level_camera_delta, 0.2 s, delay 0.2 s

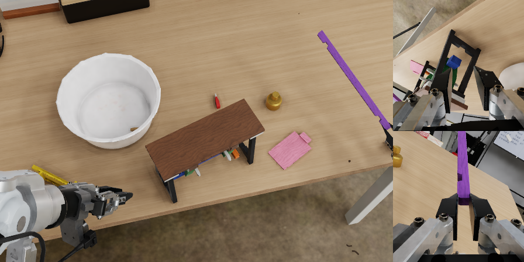R 405 913 467, -37 14 92, 81 -44 39, 13. L -139 873 308, 51 77 39, -84 34 43, 27. Camera 1010, 0 89 45, 100 0 0

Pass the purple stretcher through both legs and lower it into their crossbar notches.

R392466462542475475487 L485461494470440479501
